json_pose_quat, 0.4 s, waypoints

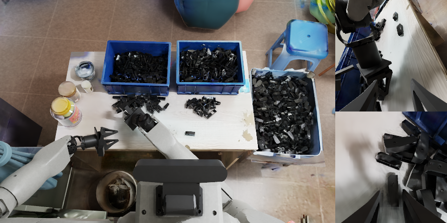R 552 241 18, 45 55 -70, 77 -64 0, 31. L 420 282 90, 30 -90 -32, -64 6 -76, 45. Camera 59 13 1268, 38 2 -92, 1 -100 -2
{"right": {"position": [0.552, 0.241, 0.018], "rotation": [0.163, -0.836, -0.391, -0.348], "gripper": 0.031}, "left": {"position": [0.420, 0.282, 0.090], "rotation": [0.090, 0.373, -0.723, 0.575], "gripper": 0.045}}

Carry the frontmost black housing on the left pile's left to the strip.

{"right": {"rotation": [0.165, -0.835, -0.394, -0.346], "gripper": 0.000}, "left": {"rotation": [0.089, 0.373, -0.723, 0.575], "gripper": 0.046}}
